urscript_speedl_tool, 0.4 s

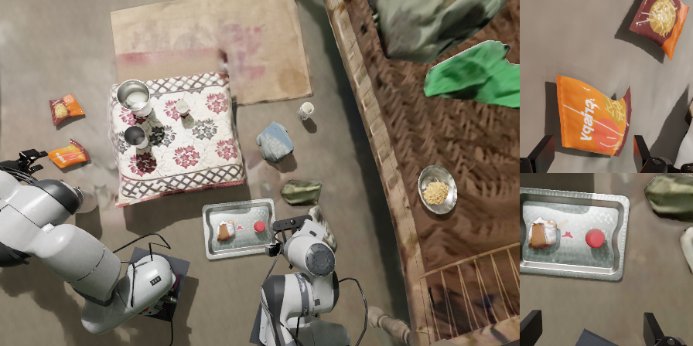R 234 1005 -102, 0 100 0, 98 0 18, 88. L -675 1278 210, 40 80 46, 50 -60 62, 70. Camera 1386, 15 98 14, 99 -15 0

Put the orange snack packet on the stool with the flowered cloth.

speedl(in_tool([0.000, 0.000, 0.000, 0.00, 0.00, 0.00]), a=5) # right
rq_move(2) # right
speedl(in_tool([0.003, -0.010, 0.024, -0.01, -0.01, 0.00]), a=5) # left
rq_move(53) # left
